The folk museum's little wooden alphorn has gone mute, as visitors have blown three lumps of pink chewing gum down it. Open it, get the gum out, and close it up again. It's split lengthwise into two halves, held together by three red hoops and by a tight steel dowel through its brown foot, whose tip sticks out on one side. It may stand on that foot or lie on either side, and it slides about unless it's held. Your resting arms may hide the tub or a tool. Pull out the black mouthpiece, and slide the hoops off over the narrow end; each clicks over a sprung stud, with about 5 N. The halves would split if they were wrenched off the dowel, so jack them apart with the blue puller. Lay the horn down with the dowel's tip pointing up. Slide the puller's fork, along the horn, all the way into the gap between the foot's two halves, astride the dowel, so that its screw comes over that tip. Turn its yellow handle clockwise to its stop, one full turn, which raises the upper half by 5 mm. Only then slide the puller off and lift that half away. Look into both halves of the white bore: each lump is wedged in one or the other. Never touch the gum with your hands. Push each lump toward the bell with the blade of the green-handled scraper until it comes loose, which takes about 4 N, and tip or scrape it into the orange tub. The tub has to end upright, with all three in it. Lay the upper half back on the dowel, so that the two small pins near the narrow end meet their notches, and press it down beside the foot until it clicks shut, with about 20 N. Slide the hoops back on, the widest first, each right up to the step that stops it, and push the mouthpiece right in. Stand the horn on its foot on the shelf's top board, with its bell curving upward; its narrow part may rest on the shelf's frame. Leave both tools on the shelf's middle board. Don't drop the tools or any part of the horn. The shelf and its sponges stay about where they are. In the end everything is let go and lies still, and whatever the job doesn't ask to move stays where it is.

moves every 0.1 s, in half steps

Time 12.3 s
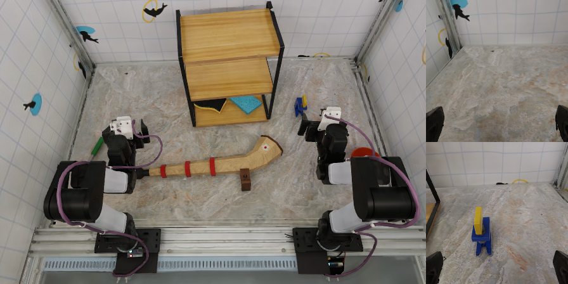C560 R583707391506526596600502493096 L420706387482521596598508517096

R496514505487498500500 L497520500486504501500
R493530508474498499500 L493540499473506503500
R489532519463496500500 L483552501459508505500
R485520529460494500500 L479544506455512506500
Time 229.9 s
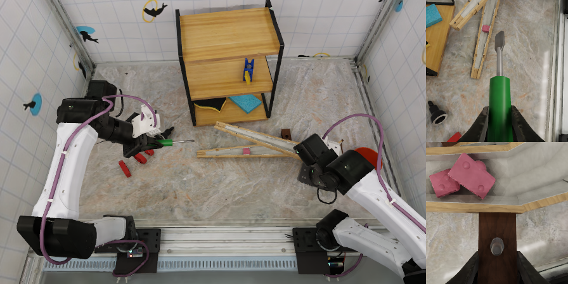C560 R567701333509592539594505467030 L460671345566574514519501402018

R541472530522510490490
R542472528522512490490
R542470528522514490490
R542472528522514490490
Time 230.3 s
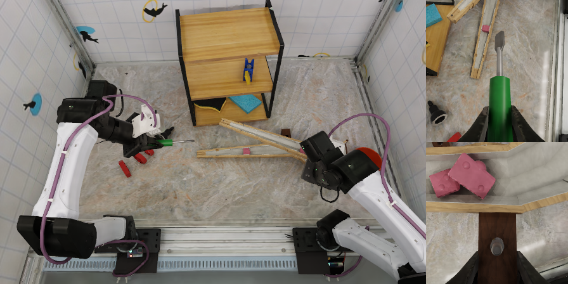C560 R570701334509592538593506464030 L460671345566574514519501402018

R539472525522512490490
R533472523522510490490
R529472522523508488490
R527472523522508487490
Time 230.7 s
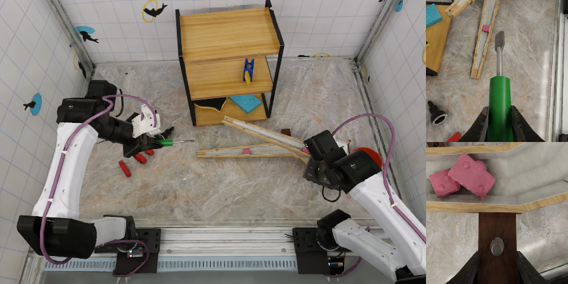C560 R571701334509592539593506463030 L460671345566574514519501402018

R527472523522508487490
R526470525522508487490
R526470525520508489490
R526472522520508489490
R527474521519508487490
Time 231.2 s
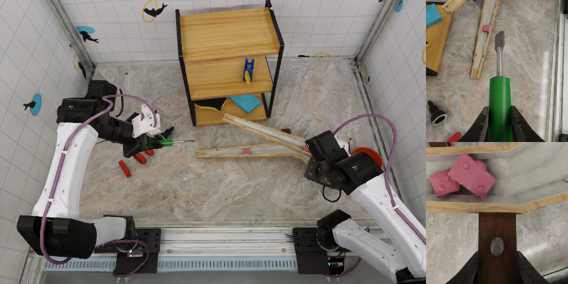C560 R572700335509590542592508463030 L460671345566574514519501402018

R525478516515508486490
R521484513510508488490
R515488510507506492490
R509490508504504495490
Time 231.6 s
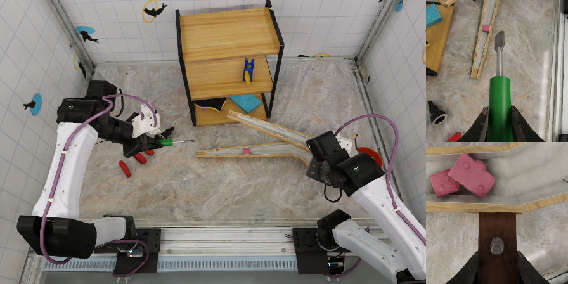C560 R574698337515588546592505461030 L460671345566574514519501402018

R503492505
R500494503
R499496502
hold
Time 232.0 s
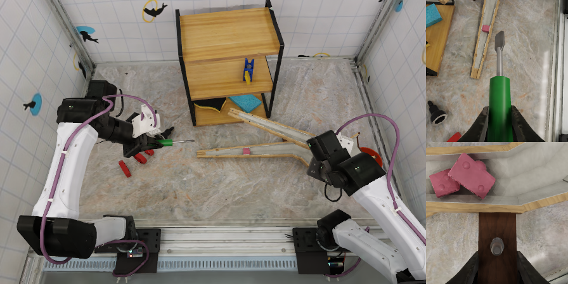C560 R575697337516587547592505460030 L460671345566574514519501402018

hold
hold
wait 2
R496504499499494510490
R492504501499488520490
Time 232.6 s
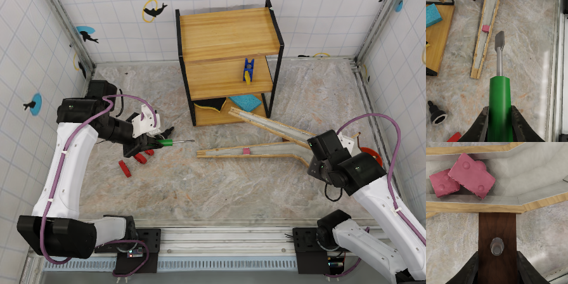C560 R575697337515587547591506459030 L460671345566574514519501402018

R493508499498486530490
R490508494502482538490
R490508494503482537490
R488512495504482532490
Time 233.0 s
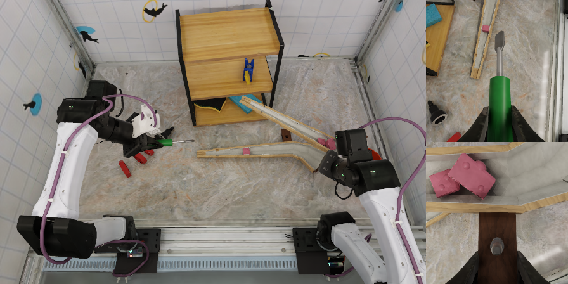C560 R580696337506588548587519455030 L460671345566574514519501402018

R480512499502480528490
R476510500501480527490
R473504501502480525490
R475500502502480525490
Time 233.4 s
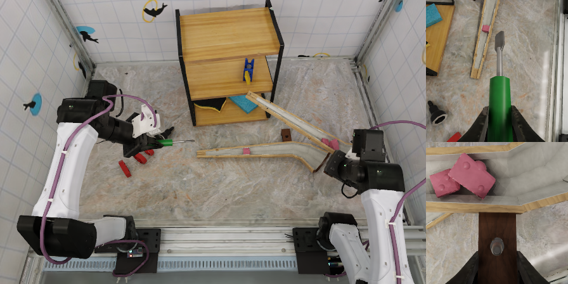C560 R582696337500588548585525454030 L460671345566574514519501402018

R475496502505482525490
R475492502505482525490
R475488502505482525490
R473486501503482527490
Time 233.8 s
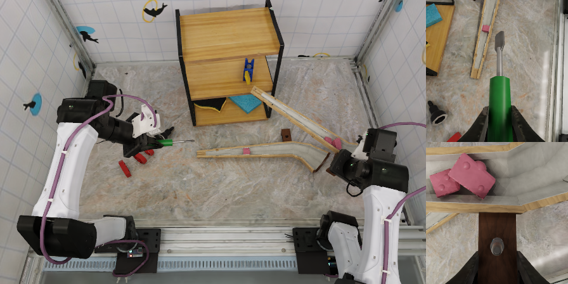C560 R584695338494587550583532454030 L460671345566574514519501402018

R474486499505484528490
R473486498505484528490
R472486499505484528490
R469484500507482529490
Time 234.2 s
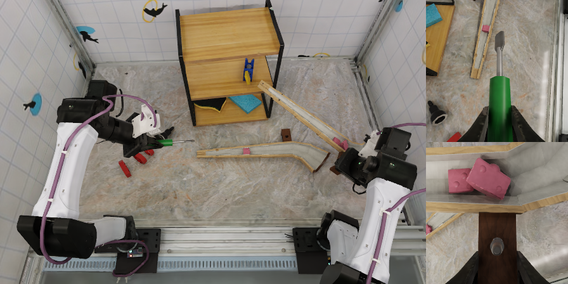C560 R586693338490586550580537453030 L460671345566574514519501402018

R469484500507482529490
R470482498508484531490
R469482500508484531490
R469482500510484532490
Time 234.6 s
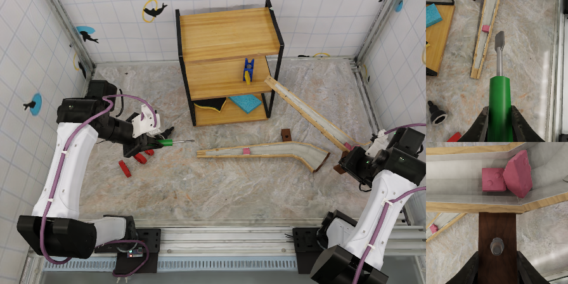C560 R589692338485585550578542452030 L460671345566574514519501402018

R467482501510486532490
R469480502510488532490
R465482501511486528490
R466482503509488526490
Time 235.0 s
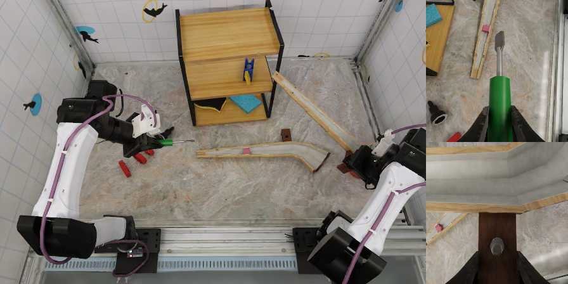C560 R591692338480585549575545452030 L460671345566574514519501402018

R466484503509490526490
R465486504509490526490
R462488502509490523490
R457486500509490523490
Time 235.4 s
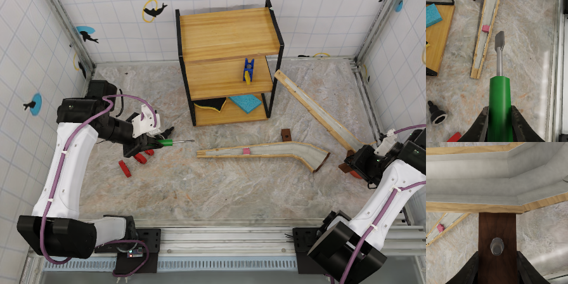C560 R592691338479584549574547452030 L460671345566574514519501402018

R457486500509490523490
R459486502509490523490
R459488502510490522490
R462488504509492521490
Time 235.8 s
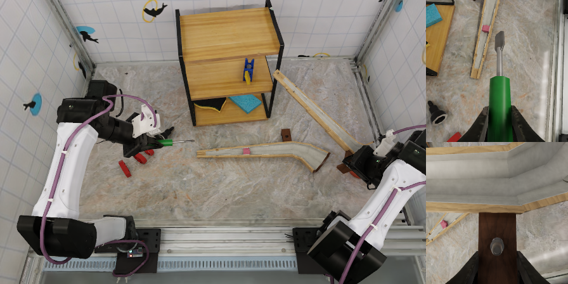C560 R590691337475583549573549453030 L460671345566574514519501402018

R469490505508494518490
R476492506507496514490
R485494505505496510490
R490496505503498505490
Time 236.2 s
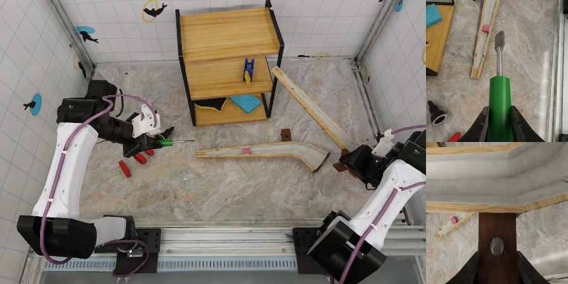C560 R587690338470580551572555457030 L460671345566574514519501402018

R495500503
hold
hold
hold
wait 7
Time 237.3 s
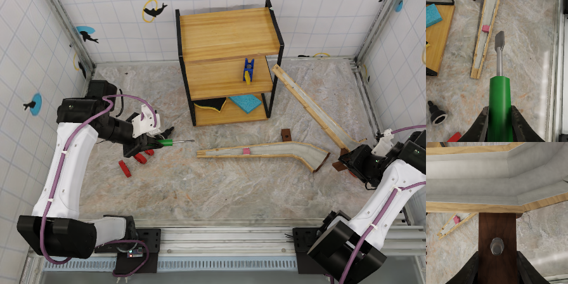C560 R587689338469580552571556457030 L460671345566574514519501402018

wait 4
R498482499
R497460497
R486452498494500492490
R479450500490502487490
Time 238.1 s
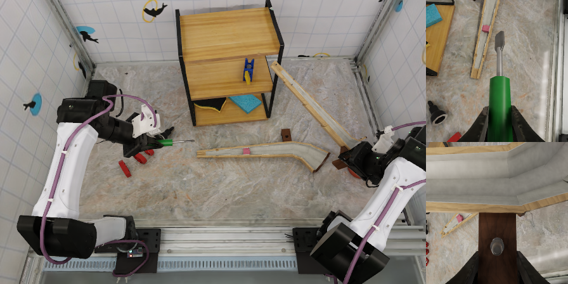C560 R585686339468581550572555458030 L460671345566574514519501402018

R467472501490500481490
R470488504492504475490
R470498504498504472490
R477500512503506471490
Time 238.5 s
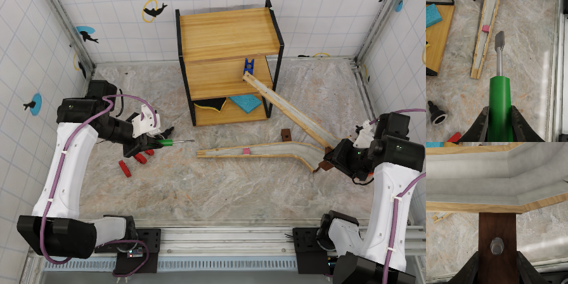C560 R574685337470586541580546462030 L460671345566574514519501402018

R480506517506508471490
R482510521506508471490
R479508524511508472490
R481506528515510473490
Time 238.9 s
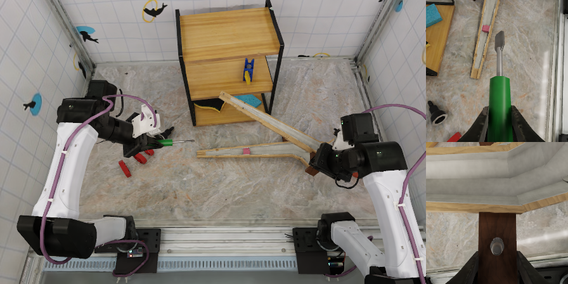C560 R565689335475591534588536468030 L460671345566574514519501402018

R477504530519510474490
R473504532521510476490
R464506533522510477490
R459508533522512477490
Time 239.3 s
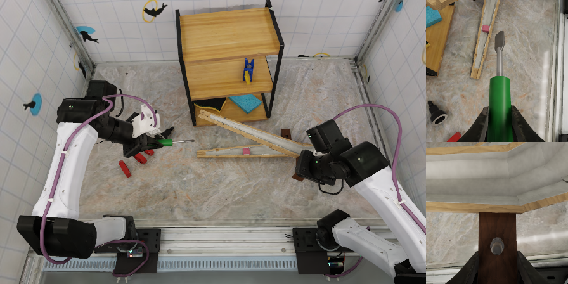C560 R556692332481593533593528477030 L460671345566574514519501402018

R453512531524512478490
R447514528527512478490
R467506535526516485490
R466504531529516488490
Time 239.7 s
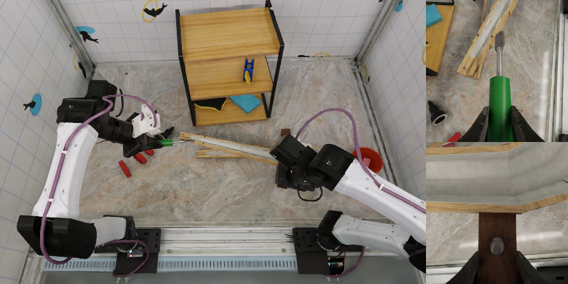C560 R546698330489594531597517482030 L460671345566574514519501402018

R460506529530514489490
R455508522530508486490
R446516517529506488490
R446518517532508488490
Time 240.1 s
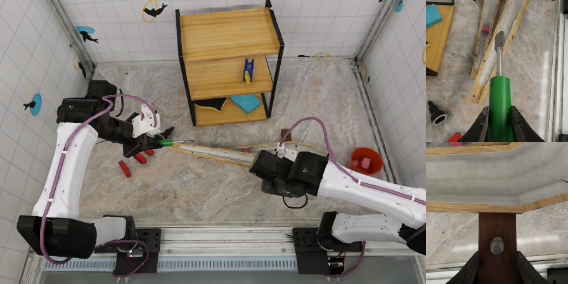C560 R537702326494594534598511486030 L460671345566574514519501402018

R440522512532504488490
R456510520529506491490
R458512522531506492490
R455514519532502493490
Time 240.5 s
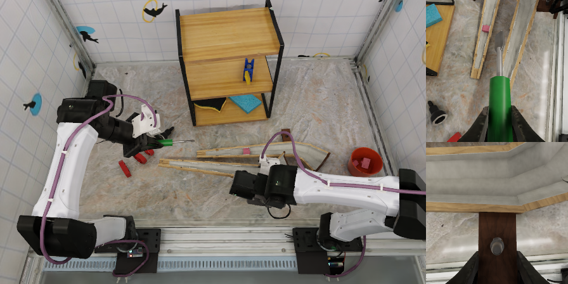C560 R529709322500593536600503491030 L460671345566574514519501402018

R443524511533498489490
R446516514529496493490
R445518521531498495490
R439518525533500499490
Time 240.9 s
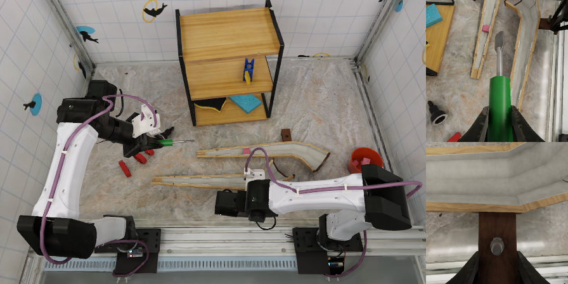C560 R523718318506592538600495496030 L460671345566574514519501402018

R429526521535498499490
R441510523531498503490
R452510528530500505490
R461514533529500503490
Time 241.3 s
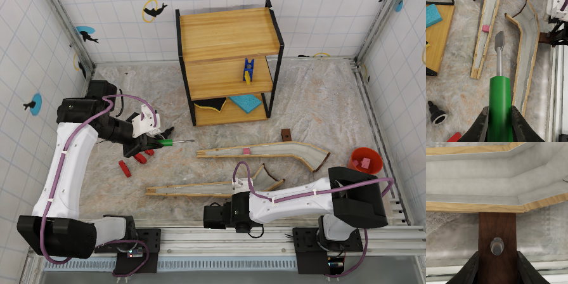C560 R517725316508591542600491499030 L460671345566574514519501402018

R469520534527500502490
R472522529524500502490
R481518526517500504490
R487520521514500502490
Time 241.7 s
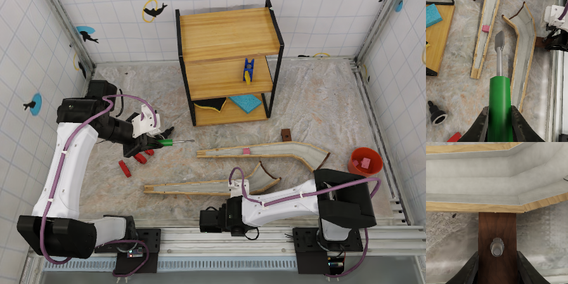C560 R515728318508588547600492499030 L460671345566574514519501402018

R496520517511500499490
R497522516510500498490
R500520513508500497490
R502516513508500497490
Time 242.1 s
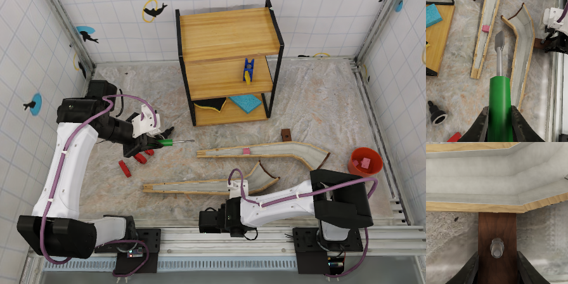C560 R514729318508587549600492498030 L460671345566574514519501402018

R504514511505500497531
R504514511505500497531
R505510512507500495521
R513506516509500492500
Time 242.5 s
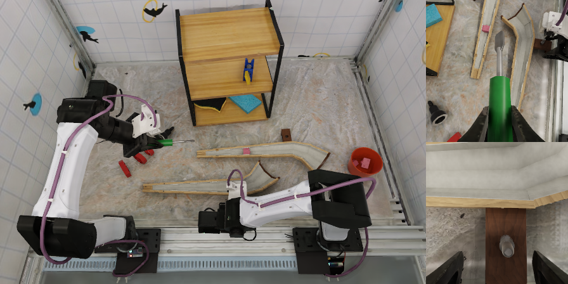C560 R512731317506588547600495498060 L460671345566574514519501402018

R515502516511500491500
R511498515511498493500
R507494514510498495500
R507494511508500497500
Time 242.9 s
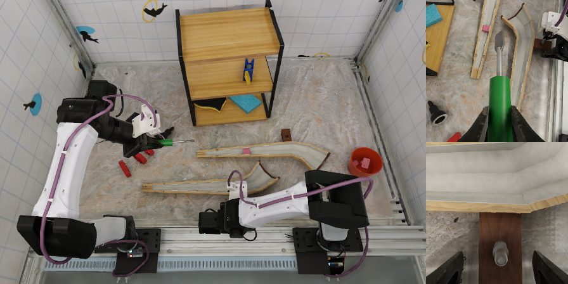C560 R513732319507586550600493498060 L460671345566574514519501402018

R511478496504500493500
R517460483502500489500
R507436485500498494500
R487412494498498506500
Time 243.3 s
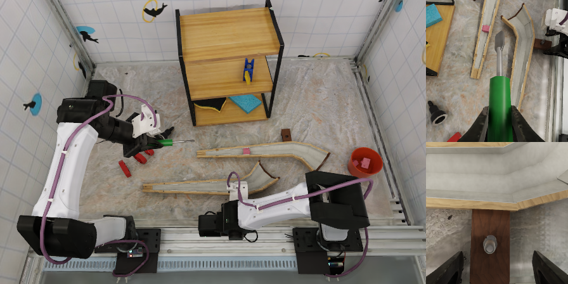C560 R515729318511585551599488500060 L460671345566574514519501402018

R489406525497494510500
R502408549496490507500
R513426556496488502500
R518444562496486502500
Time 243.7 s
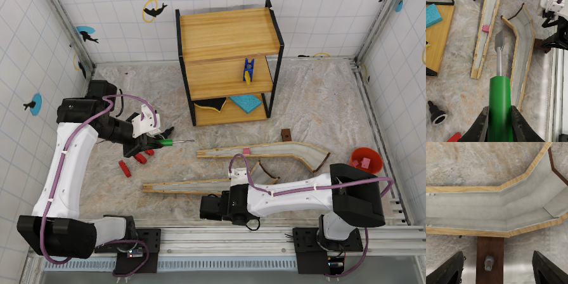C560 R516719325508586551600490501060 L460671345566574514519501402018

R516454567496484505500
R515458568495486509500
R518470568495488512500 L515508516
R519480564495486512500 L531518532502500504490
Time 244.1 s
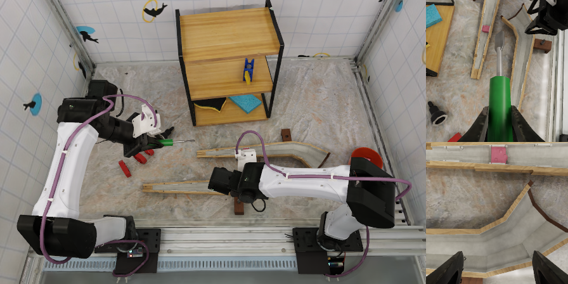C560 R522715338509586551599489502060 L462672345566574513518501402018

R518484562495486512500 L540524542
R518484562495486515500 L549534550502498507490
R516482564498486517500 L554542554501496508490
R515482566500486518500 L562550553499498510490
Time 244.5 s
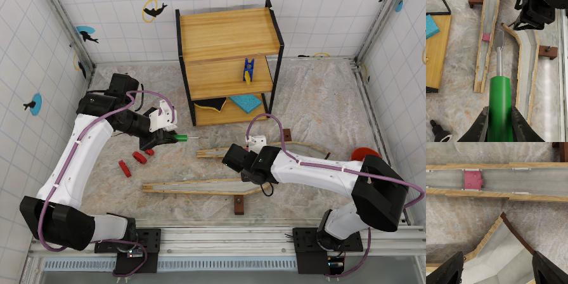C560 R531715348510587549599487502060 L471675351566575510512503401018

R499480547500486518500 L540544542498494509490
R498480548503486518500 L541546541499494510490
R504482554503486518500 L547548538499496510490
R518482565504488520500 L564556536498498511490
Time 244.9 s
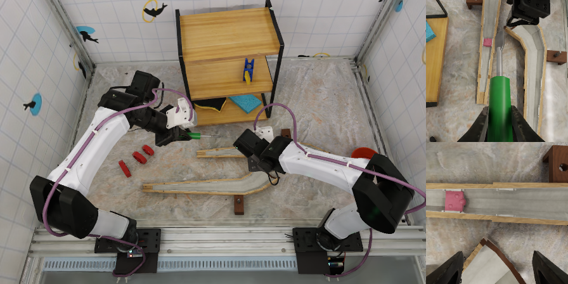C560 R535716355509587548599487504060 L479679355564576508509503400018

R504478551506488521500 L545546531498496509490
R501476551509486521500 L544542535501494508490
R504476556509484521500 L551542536503494508490
R518478568509486521500 L565550538502496510490
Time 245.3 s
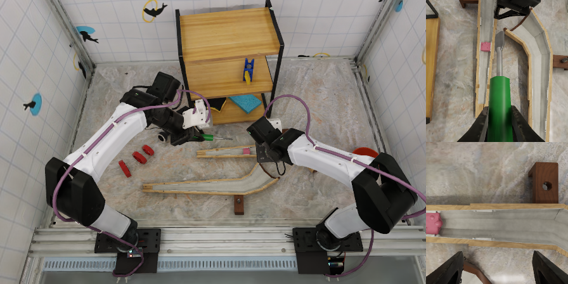C560 R544717364509588547599488504060 L489688358562579503505500400018

R506476555510488519500 L549538532503496508490
R504478554510486519500 L548532536505494507490
R505482552511488518500 L550524537509494505490
R514486557511490518500 L557526535509496505490
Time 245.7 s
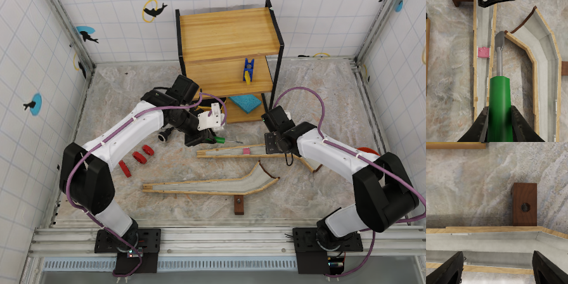C560 R551717371507588548599490503060 L497694360559581500503499400018

R514488554510492516500 L552528529506496505490
R495488540508488515500 L532516527507494504490
R488490535508488515500 L525510526507494504490
R487488534508490515500 L522510524507494504490
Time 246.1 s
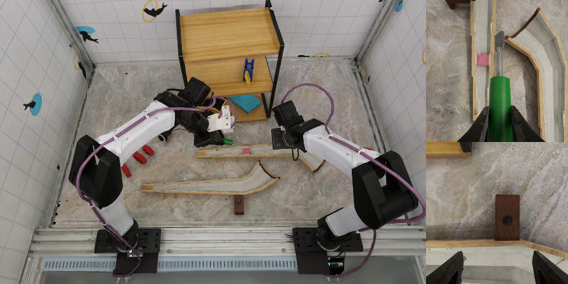C560 R556718374507588548599490503060 L503698361558582499501499400018

R493488536508494515500 L526512522505494504490
R493488533508494515500 L523514520505494504490
R490486533511494515500 L520512520505494504490
R487484534511494515500 L517510520506494502490
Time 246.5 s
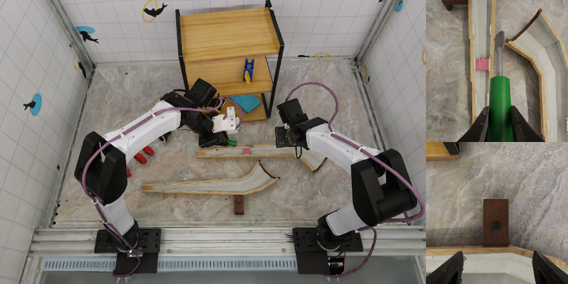C560 R559718376508588547599490502060 L506700361557582498500498400018

R487484534511494515500 L517508520506494502490
R488486532510494513500 L518510518505494504490
R484484531510494513500 L516508519505494504490
R480482530511494515500 L511504518506494502490
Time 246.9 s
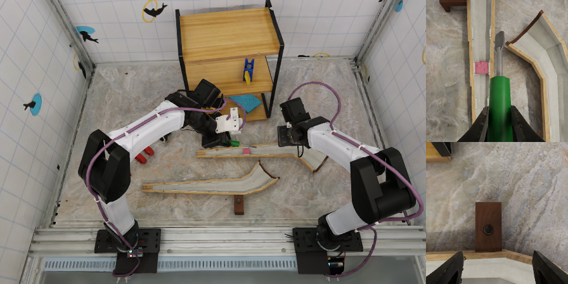C560 R561719377508588546599490501060 L508701361557582498499498400018

R477480527511494515500 L506502518506494502490
R475478529511494515500 L504500517506494502490
R477478527511494515500 L504500517506494502490
R477478527511494515500 L504500517506494502490
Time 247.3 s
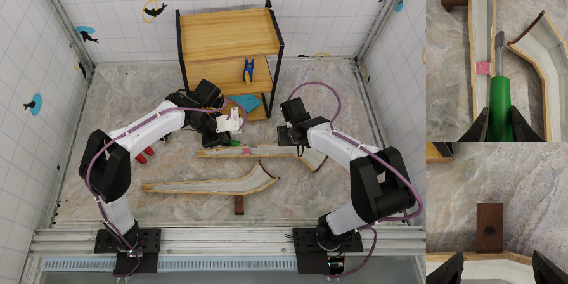C560 R560719378507588547600492502060 L508701362557582499500499400018

R478478526512494513500 L504502514504494501490
R482480521511496509500 L502502510
R487482515508496507500 L500502506
R494486510506498502500
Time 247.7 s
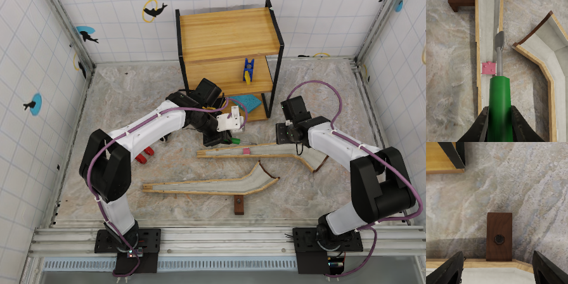C560 R558718380502587550600496504060 L508701363556583501502500400018

R498488506
R500490503
R502492501
R502494501
R500494500
R501496498
R501496498
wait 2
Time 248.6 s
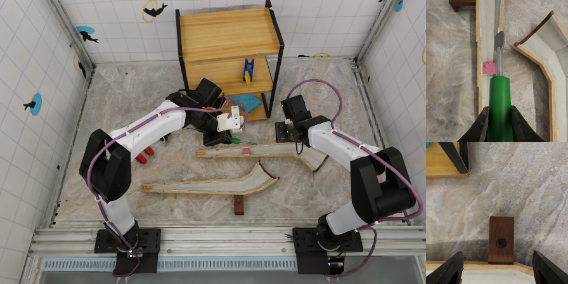C560 R558717381501586551600496504060 L508701363556583502502500400018

hold
hold
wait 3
R502522501493502499500 L493508502502502501490
R505540507487502497500 L485516505
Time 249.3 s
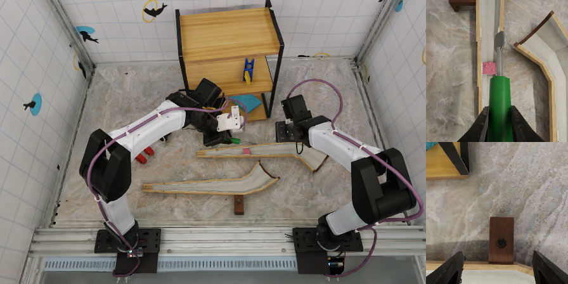C560 R558717381501586551600496504060 L508701364556583502502500400018

R507566514480504493500 L471530509503504503490
R509590521472506492500 L460542510503506505490
R511586518472506492500 L448552511502504507490
R511570515478506495500 L448550511502504507490
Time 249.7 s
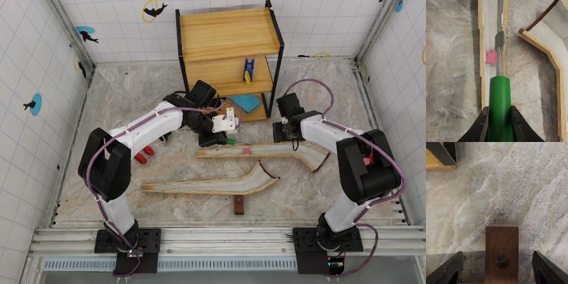C560 R558726384505591542600493503060 L503706365554584502502501400018

R509542508487504497500 L450550510502504507490
R507530501490502497500 L450550510502504507490
R507528495491502498500 L452546506500504506490
R507528495491502498500 L456544505499502507490
